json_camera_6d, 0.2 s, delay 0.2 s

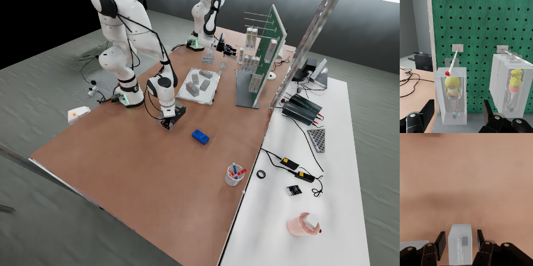R -200 -49 1075, -6 61 79, -51 67 -55, 50. L 312 -707 1393, 95 31 8, -19 76 -61, 71. Camera 876, 6 -60 -80
{"right": {"position": [-0.200, -0.049, 1.075], "rotation": [0.860, 0.433, -0.268, -0.506, 0.666, -0.548], "gripper": 0.050}, "left": {"position": [0.312, -0.707, 1.393], "rotation": [0.252, -0.566, -0.785, -0.194, 0.765, -0.614], "gripper": 0.071}}

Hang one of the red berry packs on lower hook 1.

{"right": {"position": [-0.203, -0.052, 1.077], "rotation": [0.860, 0.438, -0.263, -0.507, 0.669, -0.543], "gripper": 0.010}, "left": {"position": [0.308, -0.717, 1.402], "rotation": [0.264, -0.568, -0.779, -0.165, 0.769, -0.617], "gripper": 0.072}}
